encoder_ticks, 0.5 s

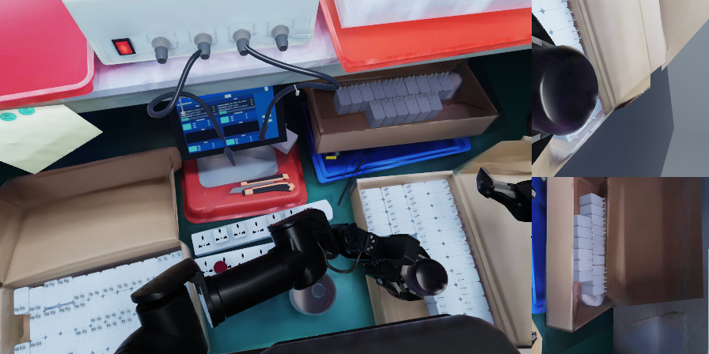R joints 34 -20 -38 -137 -32 48 12, 367 -439 277, 88 -1 -47, -1 -100 0, 107. L joints -30 1 -80 -70 13 2 -48, 186 -278 142, -46 -81 -38, -87 49 -1, 71. Camera 167 51 918, 35 -5 -94, -14 -99 0
2438,1822,1619,492,1689,2597,2187,107,1702,2056,1141,1250,2194,2075,1506,71

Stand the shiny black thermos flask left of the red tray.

2438,1822,1619,492,1689,2597,2187,107,1668,2106,1168,1042,2234,2245,1511,31
